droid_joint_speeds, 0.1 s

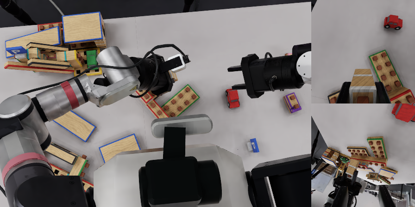R joints -21 -79 35 -102 -121 42 -26, 291 -229 205, 13 69 -71, -92 -17 -35, 42. L joints -58 34 -63 -91 -123 -46 -75, 334 -40 143, 11 -55 -83, -97 -24 3, 31. Camera 82 21 1224, 15 -2 -99, -10 -100 0

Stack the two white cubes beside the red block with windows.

[0.15, 0.00, -0.33, 0.23, 0.92, 0.19, -0.80, 0.47, -0.25, -0.19, 0.02, 0.67, -0.24, -0.53, -0.70, 1.00]
